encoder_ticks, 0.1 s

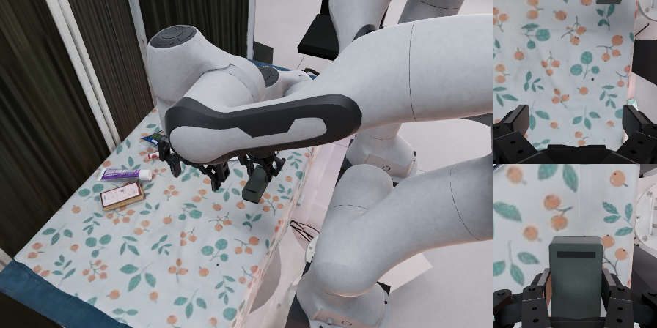R joints 40 -6 7 -157 2 150 92, 266 40 110, -1 -1 -100, -100 1 1, 41. L joints 1 -41 -1 -154 0 114 45, 329 249 297, 0 1 -100, -100 -1 0, 85. Camera 39 636 898, 27 -59 -76, -91 -41 0
2509,1975,2131,262,2068,3757,3090,41,2057,1584,2035,292,2046,3340,2557,85

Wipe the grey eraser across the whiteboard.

2501,1961,2100,247,2062,3759,2961,2,2057,1584,2035,292,2046,3340,2557,85
